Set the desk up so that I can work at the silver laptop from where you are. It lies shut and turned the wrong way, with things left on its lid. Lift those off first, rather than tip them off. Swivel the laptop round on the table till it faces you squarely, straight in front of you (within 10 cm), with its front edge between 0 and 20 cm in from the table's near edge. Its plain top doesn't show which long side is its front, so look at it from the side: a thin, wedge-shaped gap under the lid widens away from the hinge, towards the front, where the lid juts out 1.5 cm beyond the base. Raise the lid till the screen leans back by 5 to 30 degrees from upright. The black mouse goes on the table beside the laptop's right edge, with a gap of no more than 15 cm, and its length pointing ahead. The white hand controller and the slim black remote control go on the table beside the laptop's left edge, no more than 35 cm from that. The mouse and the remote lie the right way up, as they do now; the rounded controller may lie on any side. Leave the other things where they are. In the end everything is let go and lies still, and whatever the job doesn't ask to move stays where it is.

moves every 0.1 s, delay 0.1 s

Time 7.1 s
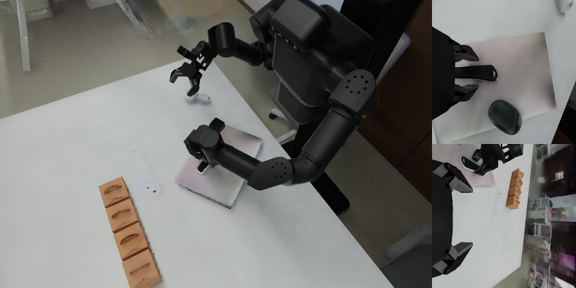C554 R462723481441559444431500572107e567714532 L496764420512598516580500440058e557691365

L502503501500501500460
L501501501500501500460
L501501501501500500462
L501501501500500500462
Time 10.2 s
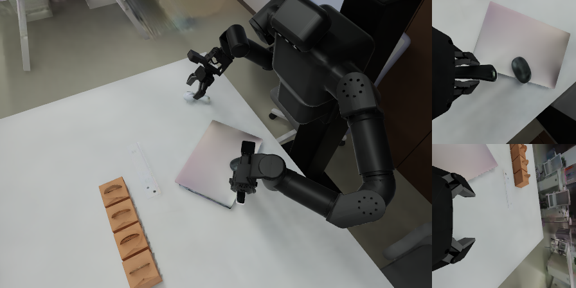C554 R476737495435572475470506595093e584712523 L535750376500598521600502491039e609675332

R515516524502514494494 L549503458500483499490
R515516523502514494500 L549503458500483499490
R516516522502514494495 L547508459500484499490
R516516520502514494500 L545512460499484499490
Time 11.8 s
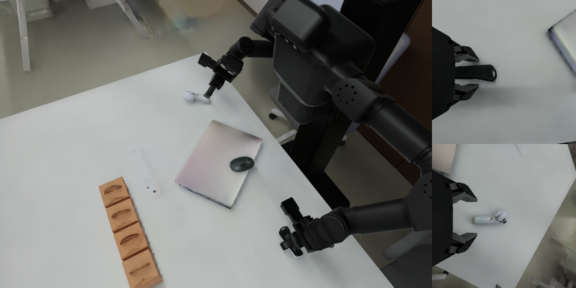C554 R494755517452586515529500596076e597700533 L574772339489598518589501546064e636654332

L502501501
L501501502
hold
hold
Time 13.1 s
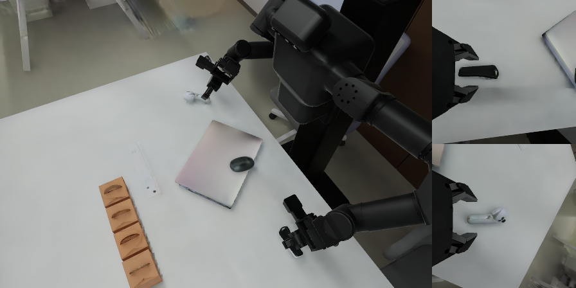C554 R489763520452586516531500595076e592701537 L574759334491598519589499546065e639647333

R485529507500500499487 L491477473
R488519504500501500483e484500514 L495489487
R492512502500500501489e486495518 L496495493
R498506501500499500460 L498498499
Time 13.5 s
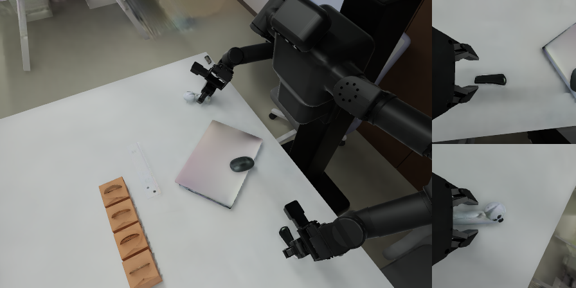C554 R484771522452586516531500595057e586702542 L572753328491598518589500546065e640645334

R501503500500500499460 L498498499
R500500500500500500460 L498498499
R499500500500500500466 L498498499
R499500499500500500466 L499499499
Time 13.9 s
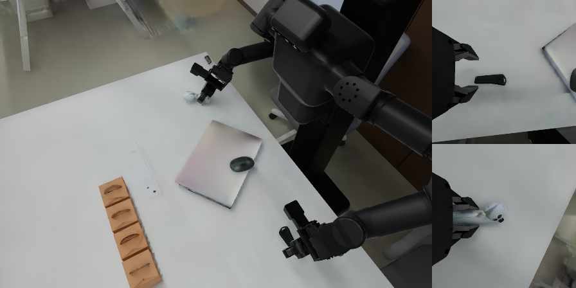C554 R484772522453587516531500595035e585701544 L572753328490598518589500546065e640645334

R499500500500500500466
R500493500
R500486500
R498471501
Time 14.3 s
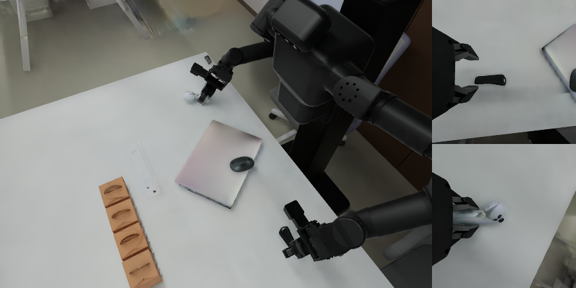C554 R485770522453587515531500595035e584700545 L572753328490598518589500546065e640644334

R498461502e496487518
R496466503e495486520
R497477504
R499489502
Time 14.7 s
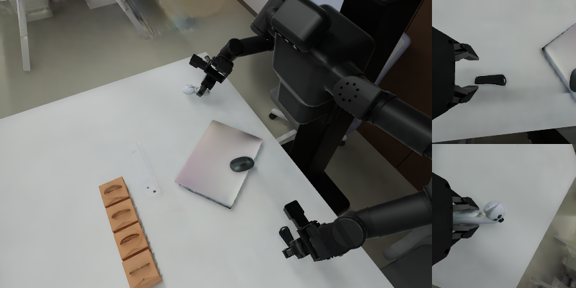C554 R484759522453587515531500595035e584697549 L572753328490598518589500546065e640644334

R498495502
R499498501
R499498501
R499498501
R499498501
R499498502
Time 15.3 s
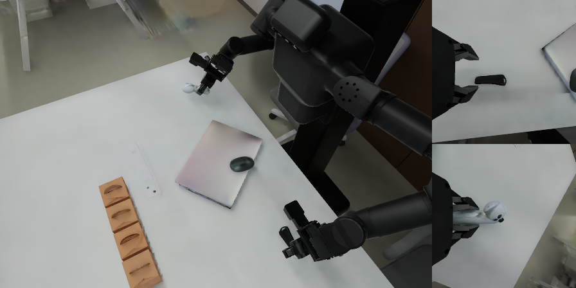C554 R484757522453587515531500595035e584697549 L572753328490598518589501546065e640644334

hold
hold
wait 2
R499497489499498500490
R499495478499495500490
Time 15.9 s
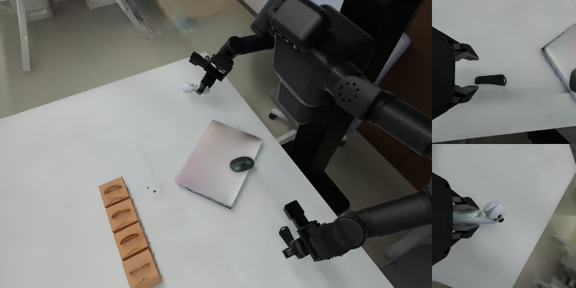C554 R484757522453587516531500595035e582698549 L572753328490598518589501546065e640644334

R497490454497491499490
R496487438496488499490
R495484430494487500490
R498485430494487499490
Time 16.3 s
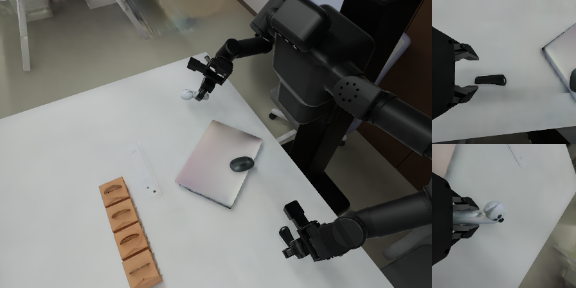C554 R483752501453588505517503598035e575702547 L572753328490598518589501546065e640644334

R504487431495486499490
R508489432495486500490
R517493434495486499490
R523495435495487499490
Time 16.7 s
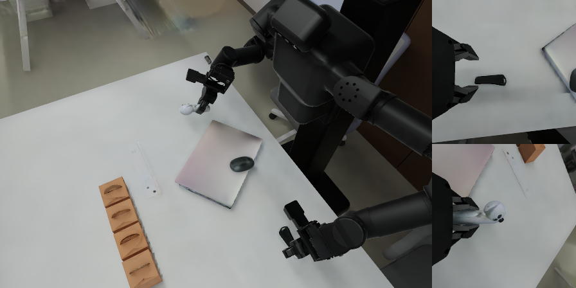C554 R487748476455589492499509600035e566710540 L572753328490598518589501546065e640644334

R529497436495487499490
R534499436494486498490e493511480
R536500437494486498490e492510480
R536500438495487499490
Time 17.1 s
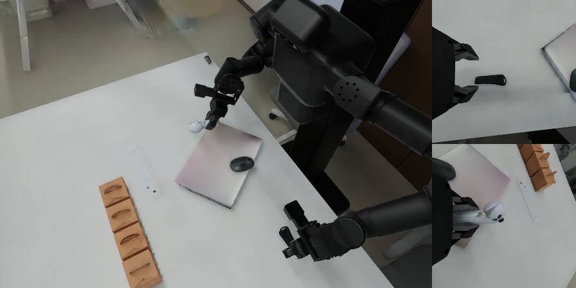C554 R499748452459588478481515597035e563715531 L572753328490598518589501546065e640644334

R537500437495487498490
R537500437495486498490
R536500438496486499490e488510470
R537500438495486498490e486508469
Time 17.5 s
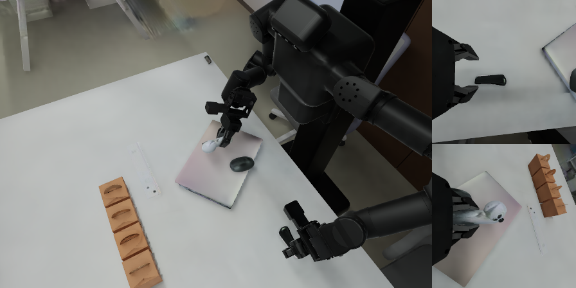C554 R513748428465588466465521591035e561719519 L572753328490598518589501546065e640644334

R536500438495487498490
R536500438495487499490
R537503440495486499490
R536507443496486498490e480502469
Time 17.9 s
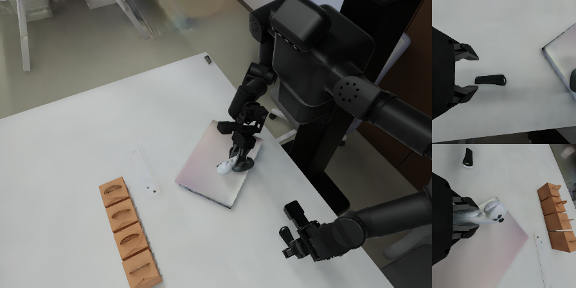C554 R526749404474585455450528582035e557721506 L572753328490598518589501546065e640644334

R533512446496487499490e475500471
R530516447496487500490
R531521449496486499490
R530523450496486499490
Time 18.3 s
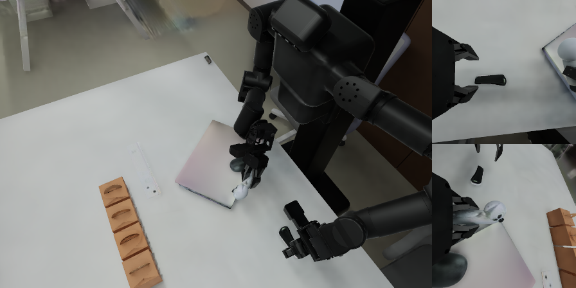C554 R539755383485583446437533570035e549721494 L572753328490598518589501546065e640644334

R528524454497488499490e466491469
R527523455497488500490
R518524470498491502490
R511524484499495502490
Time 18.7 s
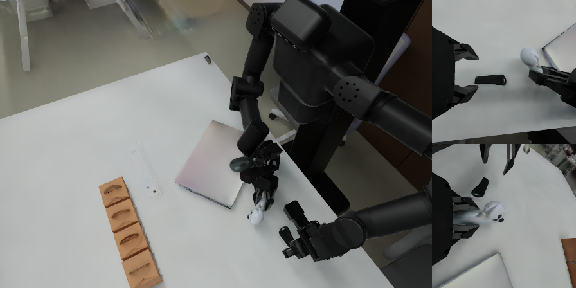C554 R549765366494580441428538558035e538717483 L572753328490598518589501546065e640644334

R508518493
R505512496e483491490
R503505497500499501532e489494493
R500503499501499502532
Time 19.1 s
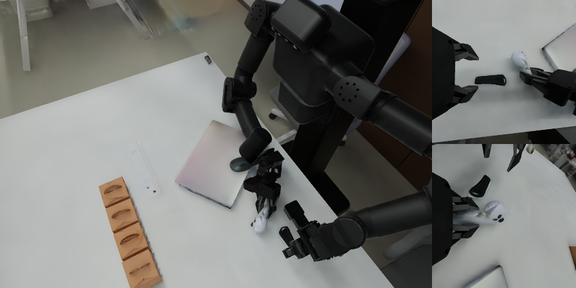C554 R551770364495580441427538557037e531714479 L572753328490598518589501546065e640644334

R500501500500500501528
R501501500500500501511
hold
hold
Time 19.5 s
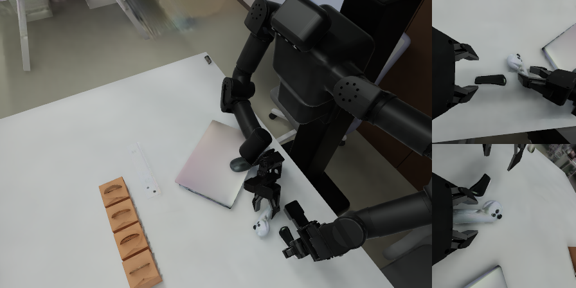C554 R551770364494580441427537557065e530713478 L572753328490598518589501546065e640644334

hold
hold
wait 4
R496489503
R492478506
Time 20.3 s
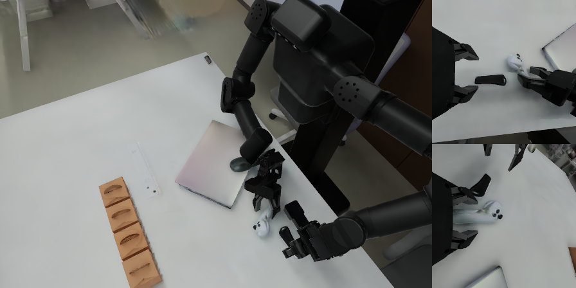C554 R551769365494581441427536558065e529713479 L572753328490598518589501546065e640644334

R485464516501502499500
R481457526502504498500
R481461540505509496500
R484469550507513495500
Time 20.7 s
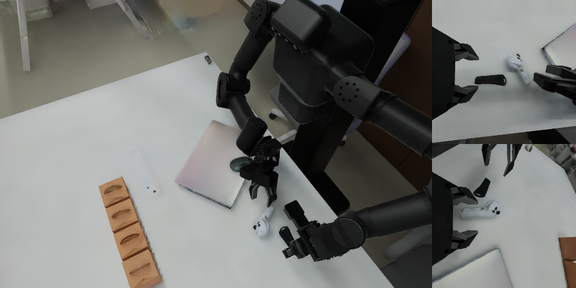C554 R545755376492584446432535564065e525714487 L572753328490598518589501546065e640644334

R487478556508514494500
R487481557508514493500
R485488558509514493513
R485494559509514494513
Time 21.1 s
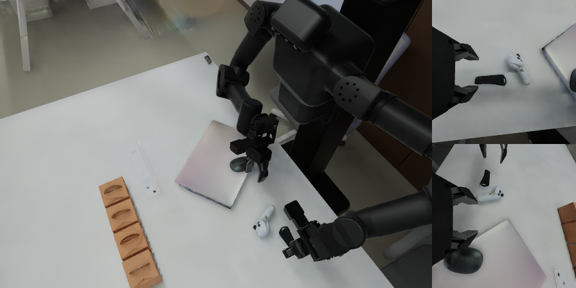C554 R539748399490591460449530581069e522714502 L572753328490598518589501546065e640644334

R485500557508514495519
R485502554508511497513
R490502539506507498512
R493501525504504499506
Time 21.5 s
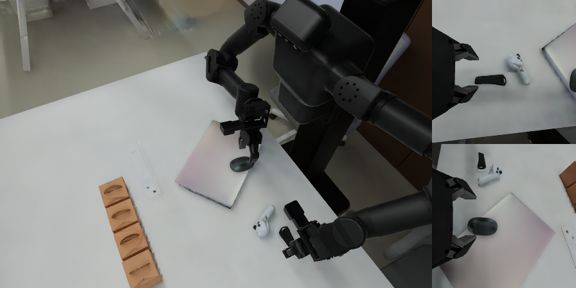C554 R534749418491595471466524591087e513707514 L572753328490598518589501546065e640644334

R499500511e490491505
R500499504
hold
hold
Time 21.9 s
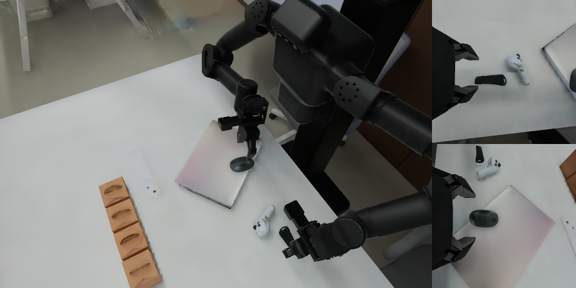C554 R533749423491596474468522592091e508703516 L572753328490598518589501546065e640644334

hold
R500506498502501500500
R499513497505502501500
R497528494511505504500e469478452
R495538492515506506500e470475435
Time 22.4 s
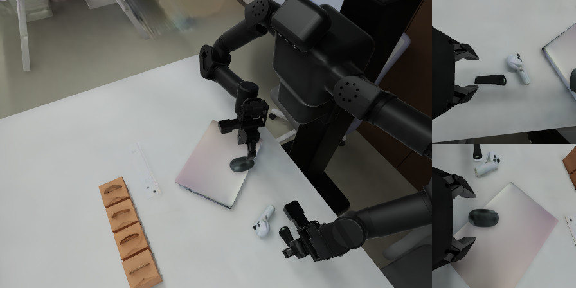C554 R534755422490598482474515595091e504701509 L572753328490598518589501546065e640644334

R492535492511502506494
R492529494505501504494
R495521499502501501493
R499514500e495493491
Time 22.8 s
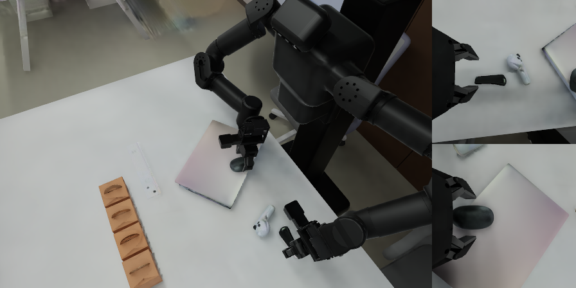C554 R531767419484598492476503597086e499696495 L572753328490598518589501546065e640644334

R500507500500500500460e494492491
R498501499500499501460
R499500500500500500460
R499500500500500500460
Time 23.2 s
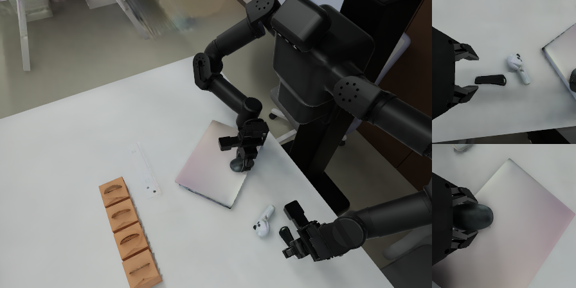C554 R531768420484598493476503597065e498695494 L572753328490598518589501546065e640644334

R500500499500500500460
R500500499500500500460
R499488501498500500490
R498476502495500499490
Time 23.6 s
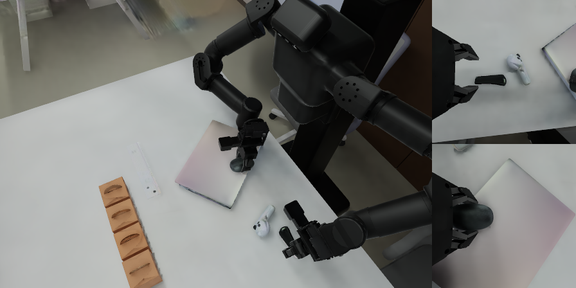C554 R531767420484598492475504597065e497694495 L572753328490598518589501546065e640644334

R498469502493500498490
R497468501493500499490e485481508
R498479499496500499490e489485500
R499492499
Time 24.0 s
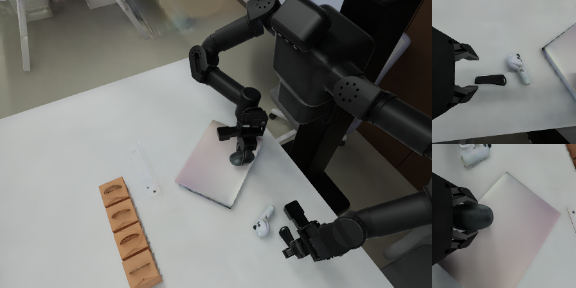C554 R530756420486598485476512596065e494690498 L572753328490598518589501546065e640644334

hold
hold
hold
R494498507 L497499500501496501500
R486498514500499501490 L494499500501492502500
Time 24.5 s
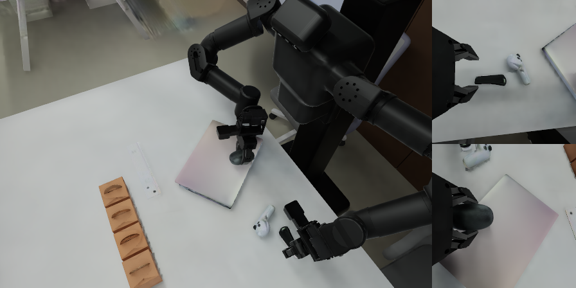C554 R530756421487598484475512596065e492687501 L571753328489598518588501548065e640644334

R471497529501497501490 L490499499501484504495
R462496540502496501490e484464548 L488499500502479505495
R453495545502497501490e489459555 L487498500503478505491
R453495544502496501490 L486498500503478505493
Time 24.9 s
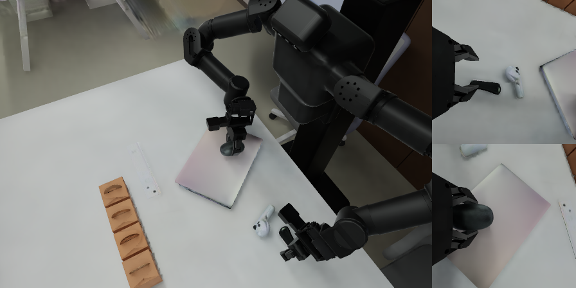C554 R517755435487598485470510595065e489677516 L566752327477596516571505571059e641644334

R451497544502497502490 L486498499503477505491
R451498544502497502490 L486498499503477505494
R450499544502496501490 L486498500503478505492
R449500544502497501490e519479542 L485498500503478505494
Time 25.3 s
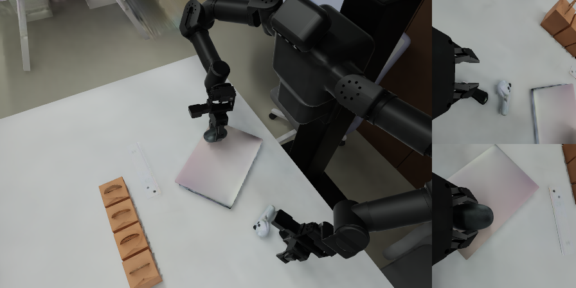C554 R499754453488598486463508592065e491664536 L560751326465593510542506590050e641644334

R450503543502498502490e519486535 L485498500503478505492
R452506541501497502490 L485498500502478505494
R456514539502497502490 L485499501502478505492
R457520537502497502490 L485499501503478506494
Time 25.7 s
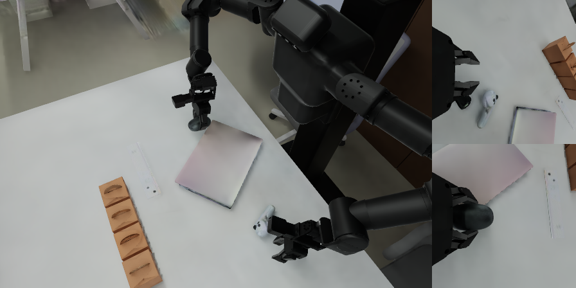C554 R480757469487598487457506590065e496659547 L554750325456590499509505599041e641646334

R465527536502497501490 L486498501503479506492
R467531536503497501490 L488499501503480505494
R480530524 L490500502503486503495
R490527513 L494501502502492502500
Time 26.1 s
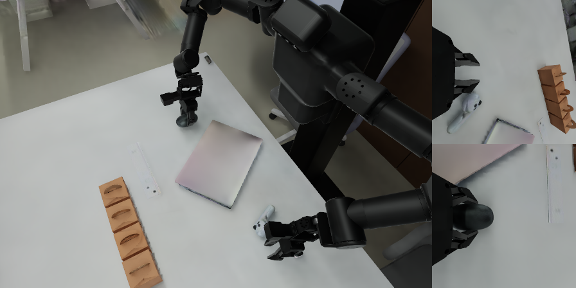C554 R468768481486598489453503588065e497659548 L549749325452587490481501598033e640647334

R498520504e499512496 L497500501501496501500
R500514503e501510498 L500501502
R500506500500500500524 L500501502
R499502499500500500524 L500501502
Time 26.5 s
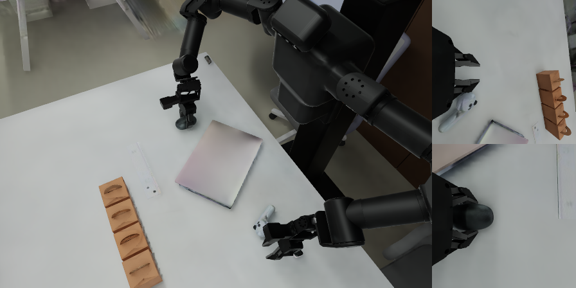C554 R468774482486599489453503588066e497662547 L548749325451586488477500597033e640648334

R498500499500500500521 L500501502
R499500499500500500508 L500501502
hold
hold
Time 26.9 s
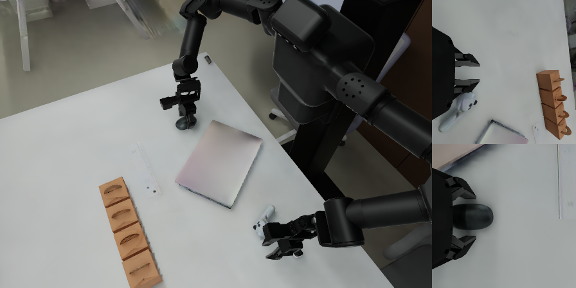C554 R468774482486599489453503588088e497662547 L548749325451587489477500597033e639648333

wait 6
R500486500 L494500508
R500472500 L489500516500500498500
R502465498500490499492 L478499534501500497500
R506466497502481498492 L468498545501500496500
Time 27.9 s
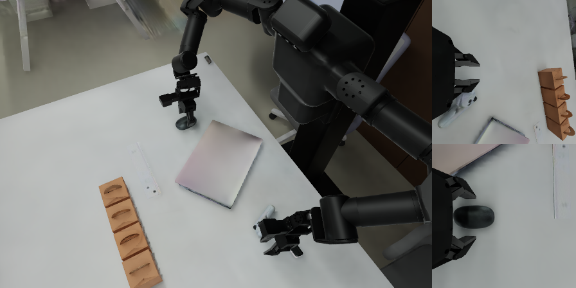C554 R469766483489599490448503585086e497659548 L544750331455588488476501597033e635652332

R510477495504469497478 L467500554500503495494
R514488494505461496482 L471501554497506495494
R516493494506459495473 L480506557494511493485
R517494495506458495481e488502481 L485509559493514491487
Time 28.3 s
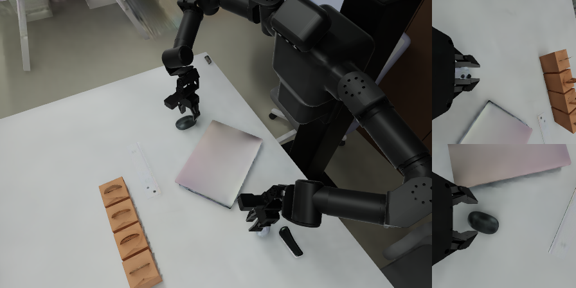C554 R475760481499600494413503549061e494656544 L534752353463592486484508598024e621664330

R519495496506458495473e489503483 L491511557492516490483
R521495494505459494481 L494512554491516490488e453542512
R521495495506458494473 L496510538493512493487e466534513
R522495498507457494481 L497507527497507496493
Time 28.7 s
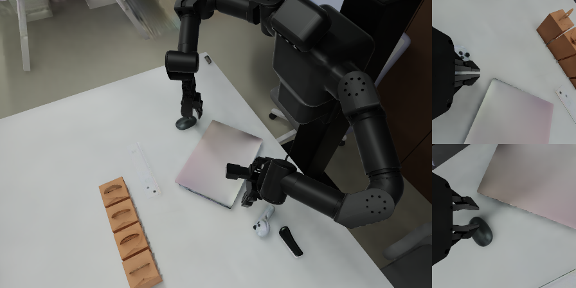C554 R481758479508600504401508491030e489655536 L532756374472594482506520598001e605676332

R522496499507459495478 L499503509499502498500
R519497500507462495486 L500502504
R514498502505473496485
R508498503503483498492e497493494
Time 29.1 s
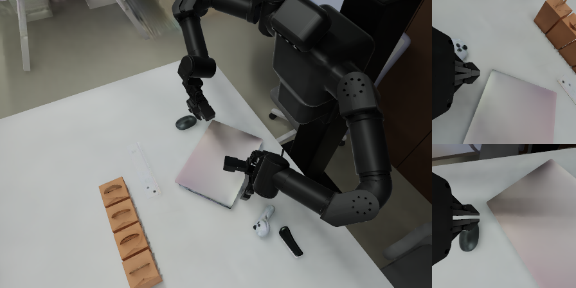C554 R488757478509598516419517444002e485649529 L531757376473595482509521597000e601680334

R504499503502492499500e500500500
R503500502
R502501502
hold
